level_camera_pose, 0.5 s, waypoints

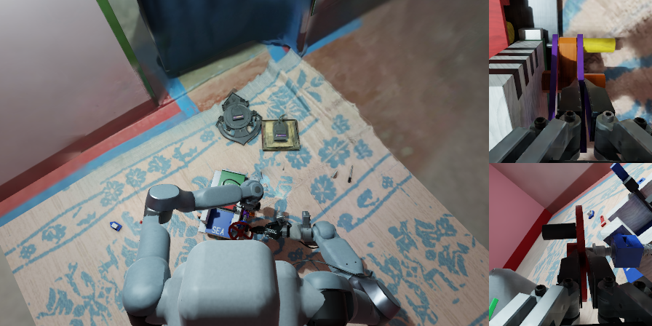R 26 1342 197, -99 13 6, 13 71 69, 7. L 20 1484 310, -1 100 -3, 97 0 -23, 5. Camera 1555, 0 94 35, 100 0 0
R506835299401513506513571569007 L505871328499600497597500477005

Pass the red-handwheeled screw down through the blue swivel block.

R507837300401513506513570570000 L505871327499600498597500477000
